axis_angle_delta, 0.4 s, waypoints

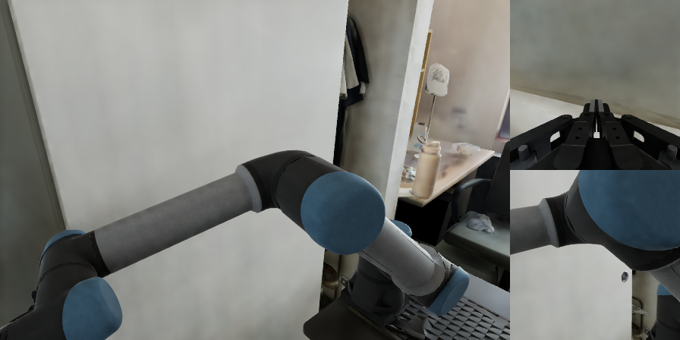R 250 718 219, 79 -37 -49, 45 -21 87, 1. Camera -342 732 702, 71 -59 -38, -64 -77 0

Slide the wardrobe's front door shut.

position: 2.1 -2.4 -0.2; rotation: 0.08 0.62 0.78 0.9; gripper: 0.1
